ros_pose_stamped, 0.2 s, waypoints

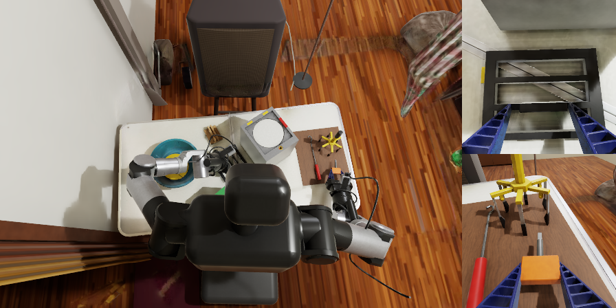R 314 -485 54, 93 -6 -37, -7 -100 0, 44. L 362 59 28, 31 -45 -84, -82 -58 1, 72. Camera -45 28 1403, 31 1 -95, 2 -100 -1
right_pose: {position: {x: 0.3135, y: -0.4851, z: 0.0538}, orientation: {x: 0.828, y: -0.028, z: 0.560, w: 0.018}}
right_gripper: {position: 0.0441}
left_pose: {position: {x: 0.3622, y: 0.0585, z: 0.0282}, orientation: {x: 0.851, y: -0.440, z: 0.253, w: 0.134}}
left_gripper: {position: 0.0718}

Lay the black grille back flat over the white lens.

right_pose: {position: {x: 0.3136, y: -0.4850, z: 0.0538}, orientation: {x: 0.828, y: -0.028, z: 0.560, w: 0.018}}
right_gripper: {position: 0.0000}
left_pose: {position: {x: 0.3615, y: 0.0562, z: 0.0256}, orientation: {x: 0.851, y: -0.441, z: 0.252, w: 0.131}}
left_gripper: {position: 0.0300}
